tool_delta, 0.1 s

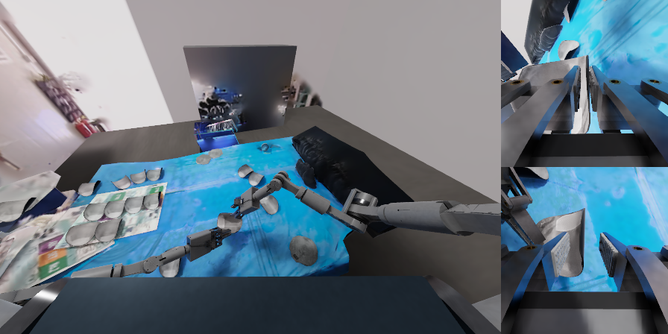R -90 671 383, -57 81 13, 0 -16 99, 37. L -118 740 298, 71 47 52, 0 74 -67, 9. Base. Camera 869, 0 68 73, 100 0 0

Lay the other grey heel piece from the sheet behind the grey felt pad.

R498496519501500501501 L500500500500500500491 B500500500
